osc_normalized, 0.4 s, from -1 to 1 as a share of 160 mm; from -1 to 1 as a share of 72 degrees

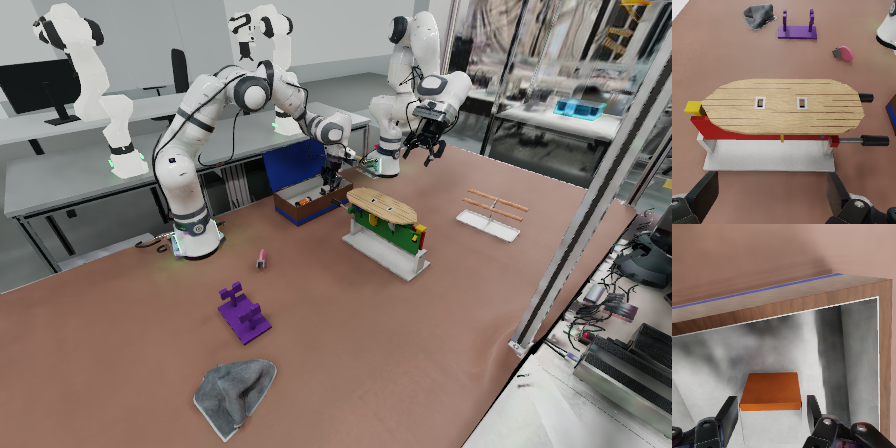R 26 77 65, -3 -26 -97, 99 -12 0, 59. L 418 174 310, 5 -69 -72, -100 -8 0, 85. Camera 1050 -716 775, -63 52 -58, 64 77 0

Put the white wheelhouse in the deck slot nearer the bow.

[-0.001, -0.001, 0.004, -0.003, 0.004, 0.000, 0.20, 0.000, 0.000, 0.000, 0.000, 0.000, 0.000, -0.99]
